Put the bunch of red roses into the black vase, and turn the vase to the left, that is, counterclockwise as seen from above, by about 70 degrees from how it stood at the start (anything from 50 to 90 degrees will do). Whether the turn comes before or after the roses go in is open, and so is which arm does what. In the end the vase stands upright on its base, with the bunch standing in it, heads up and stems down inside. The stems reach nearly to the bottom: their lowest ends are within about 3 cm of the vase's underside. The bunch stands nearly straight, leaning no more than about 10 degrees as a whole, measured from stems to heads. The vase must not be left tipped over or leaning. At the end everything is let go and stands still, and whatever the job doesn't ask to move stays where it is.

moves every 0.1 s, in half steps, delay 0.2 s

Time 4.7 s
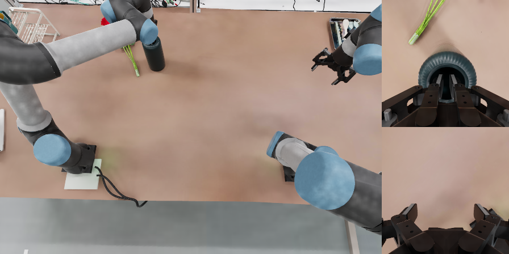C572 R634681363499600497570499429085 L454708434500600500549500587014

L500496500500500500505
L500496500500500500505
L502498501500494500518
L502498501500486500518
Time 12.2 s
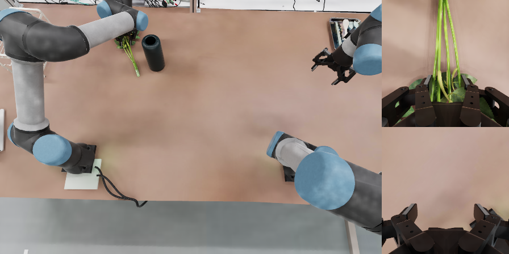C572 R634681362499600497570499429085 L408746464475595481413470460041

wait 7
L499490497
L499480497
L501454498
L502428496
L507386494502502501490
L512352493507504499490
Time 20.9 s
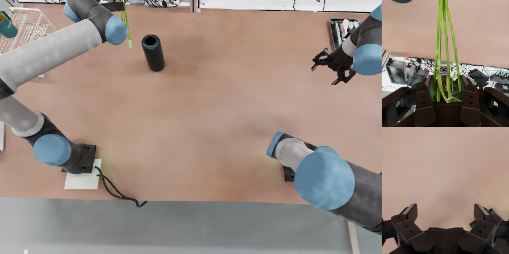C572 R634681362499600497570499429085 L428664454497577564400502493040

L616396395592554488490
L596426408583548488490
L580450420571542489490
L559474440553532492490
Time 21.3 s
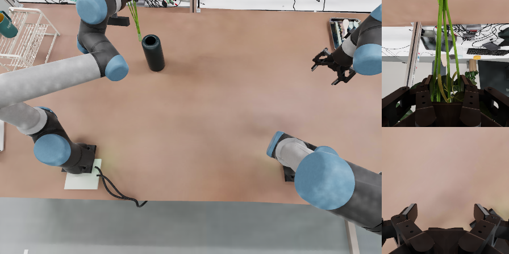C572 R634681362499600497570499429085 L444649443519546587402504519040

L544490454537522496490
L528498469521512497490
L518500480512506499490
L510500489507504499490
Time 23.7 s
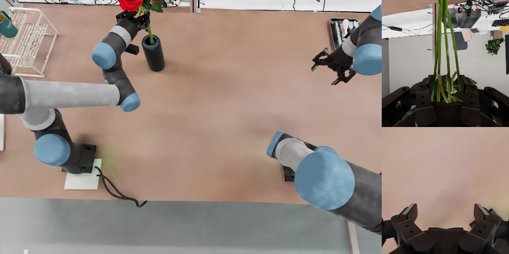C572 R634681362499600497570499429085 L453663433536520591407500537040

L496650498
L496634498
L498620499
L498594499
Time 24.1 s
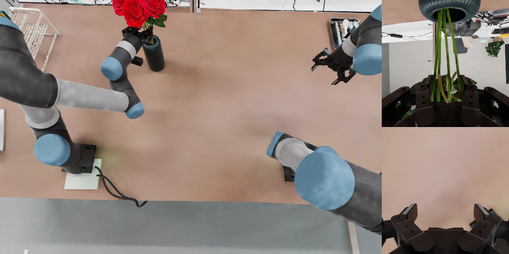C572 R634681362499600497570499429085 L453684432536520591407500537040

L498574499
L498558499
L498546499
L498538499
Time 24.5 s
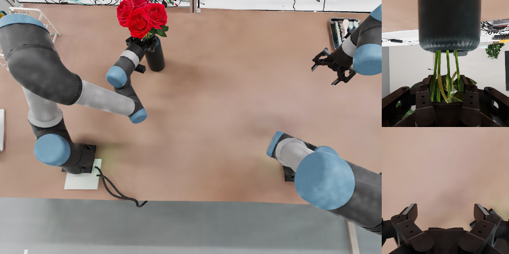C572 R634681362499600497570499429085 L453694432536520591407500537040

L498532499
L497524501
L497516501
L499510502
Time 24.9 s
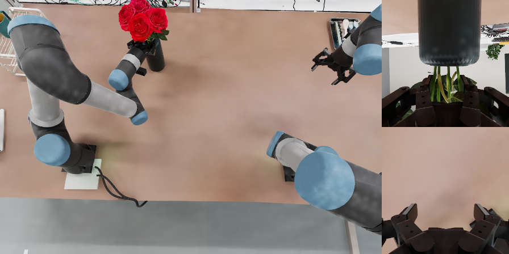C572 R634681362499600497570499429085 L453699432536520591407500537040

L499504502
hold
hold
hold
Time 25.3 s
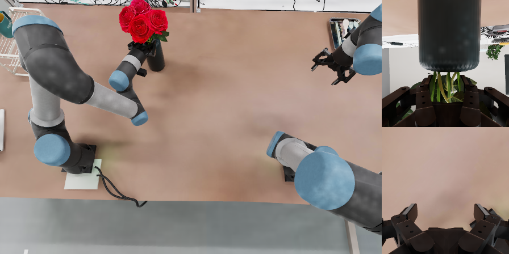C572 R634681362499600497570499429085 L453700432536520591407500537040

hold
L499500502
L500502500
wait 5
L497502501
L495504502
L496504500
L496504500
L497504501
L497504501
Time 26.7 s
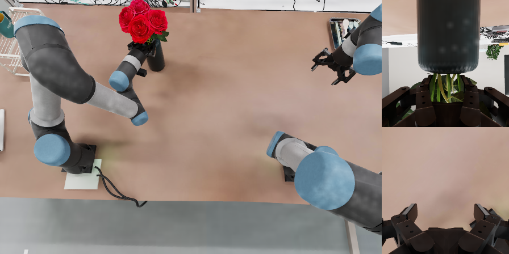C572 R634681362499600497570499429085 L453701432536520591407500536040

L497504501
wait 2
L498502499500500500537
L498502499499500502537
L498502499499500502537
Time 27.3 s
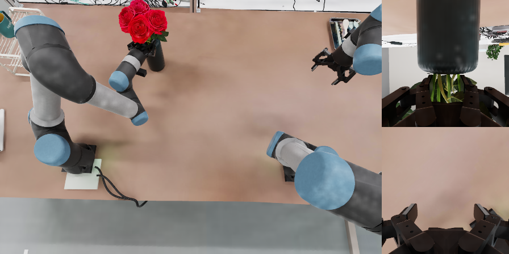C572 R634681362499600497570499429085 L453701432536519591407501537040

L498502499499500502537
L500502500500500500534
L500500500500500500519
L500498500500500500505
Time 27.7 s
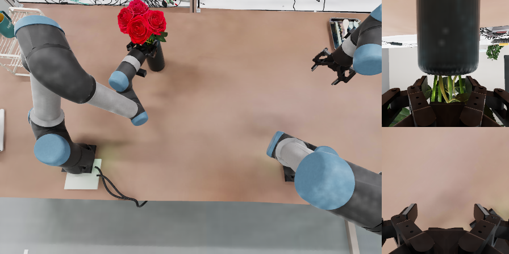C572 R634681362499600497570499429085 L453702432536520591407500537072

hold
hold
hold
hold
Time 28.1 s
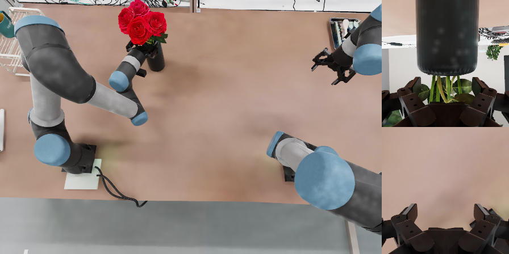C572 R634681362499600497570499429085 L453702432536520591407500537077

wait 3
L497498492
L493500486
L486500465
L480498444
L468494412
L458490387
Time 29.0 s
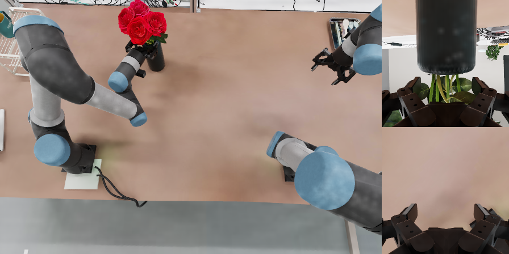C572 R634681362499600497570499429085 L452701431536520591407500536077

L451484371
L447478360
L449474370
L454472381
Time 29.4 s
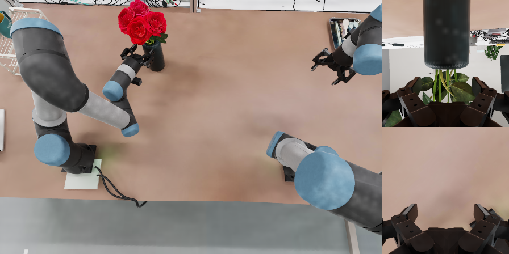C572 R634681362499600497570499429085 L447700418536520591407500536077

L463476410
L473480432
L483488457
L490492473
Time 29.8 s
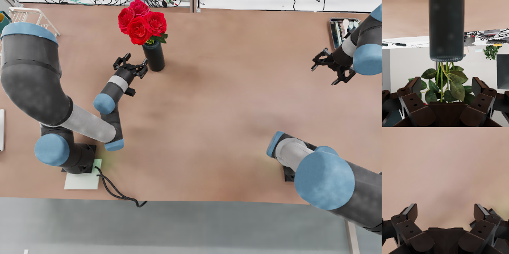C572 R634681362499600497570499429085 L441697403536520591407500536077

L495496487
L499498493
hold
hold
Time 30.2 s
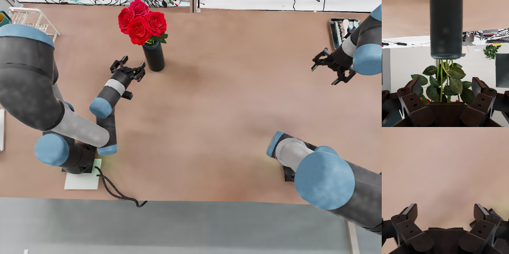C572 R634681362499600497570499429085 L440696400536520591407500536077

hold
hold
hold
hold
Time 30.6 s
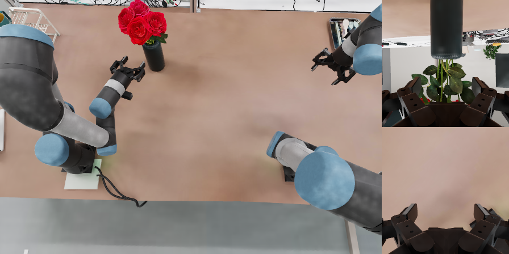C572 R634681362499600497570499429085 L440696400536520591407500537077

hold
hold
hold
hold
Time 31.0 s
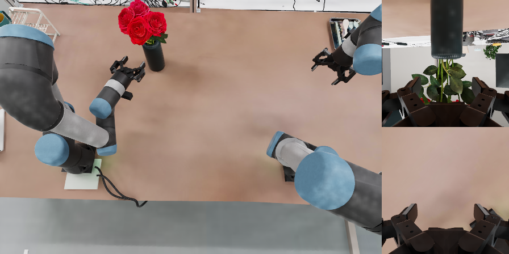C572 R634681362499600497570499429085 L440696400536520591407500537077

hold
hold
hold
hold
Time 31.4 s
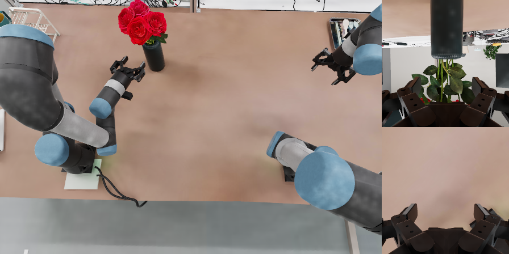C572 R634681362499600497570499429085 L440696400536520591407500537077

done
